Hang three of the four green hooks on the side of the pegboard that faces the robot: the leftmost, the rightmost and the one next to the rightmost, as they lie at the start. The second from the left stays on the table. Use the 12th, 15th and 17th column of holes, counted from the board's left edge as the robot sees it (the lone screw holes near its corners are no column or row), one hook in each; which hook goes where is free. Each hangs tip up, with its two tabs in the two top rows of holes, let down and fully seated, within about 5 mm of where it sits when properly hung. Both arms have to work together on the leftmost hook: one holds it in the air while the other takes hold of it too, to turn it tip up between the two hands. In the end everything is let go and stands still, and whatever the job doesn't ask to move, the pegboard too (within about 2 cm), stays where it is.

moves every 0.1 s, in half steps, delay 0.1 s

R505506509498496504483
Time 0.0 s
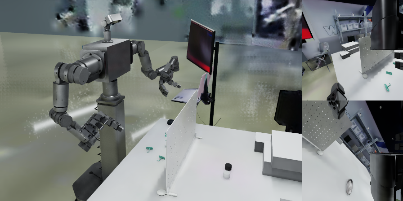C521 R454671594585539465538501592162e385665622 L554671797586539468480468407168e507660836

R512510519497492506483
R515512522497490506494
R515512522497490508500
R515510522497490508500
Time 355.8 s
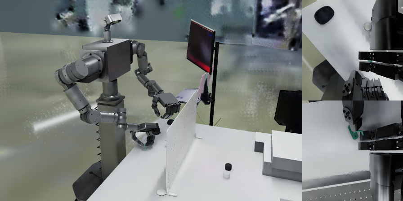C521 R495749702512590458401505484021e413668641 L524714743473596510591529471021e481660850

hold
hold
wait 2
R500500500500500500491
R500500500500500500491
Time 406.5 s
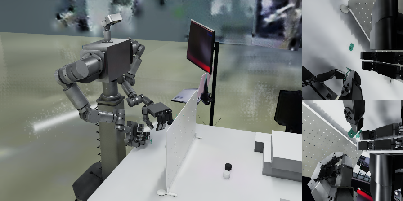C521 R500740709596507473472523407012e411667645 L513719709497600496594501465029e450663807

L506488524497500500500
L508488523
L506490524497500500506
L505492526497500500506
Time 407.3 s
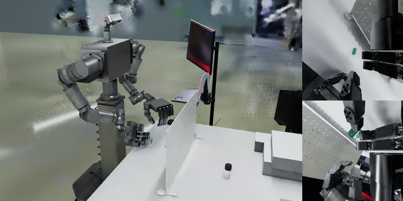C521 R500740709596507473472523407012e411667645 L515715719497600492593500464035e452664819

L506494527
L505496526499500501500
L506496527
L506496527497500500500
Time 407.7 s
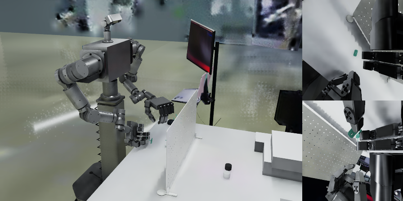C521 R500740709596507473472523407012e411667645 L517714725496600492593501464035e452664824

L506496527
L505498528499500501500
L505498528
L506496527497500500500e495498513
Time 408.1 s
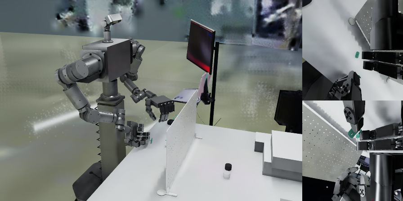C521 R500740709596507473472523407012e411667645 L518713731495599490593501464035e452664829

L506498527497500500506e493498510
L506502530499500501506
L505500528
L503498527
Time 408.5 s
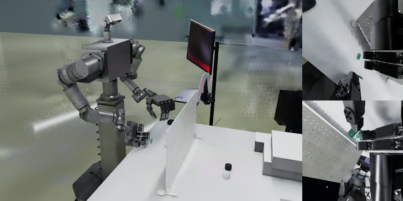C521 R500740709596507473472523407012e411667645 L519713736494599488593501464041e452664833

L505498528497500500500
L505500528
L505500528e493498507
L505500528499500501500e493498504
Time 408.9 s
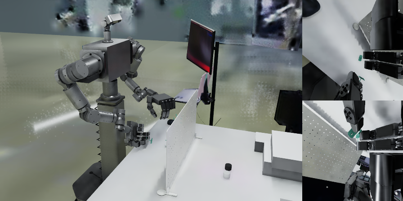C521 R500740709596507473472523407012e411667645 L520712743494599487593501464041e452663836

L506502530
L506502527
L503502527497500500500
L505500528
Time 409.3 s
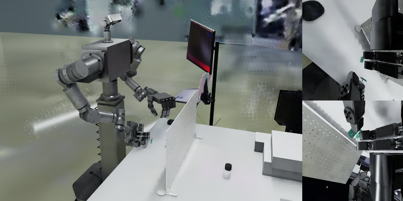C521 R500740709596507473472523407012e411667645 L521712748494599485593500464041e452662839

L505500528
L505500528499500501500e493498501
L505502528e492500497
L506504530
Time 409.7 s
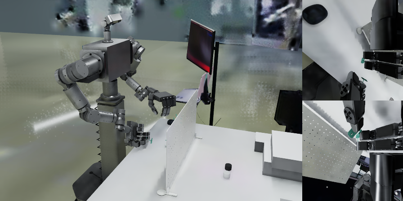C521 R500740709596507473472523407012e411667645 L522712754493598483593501464041e451662841

L505502528497500500500
L503502527
L505504528
L503502527e494500497
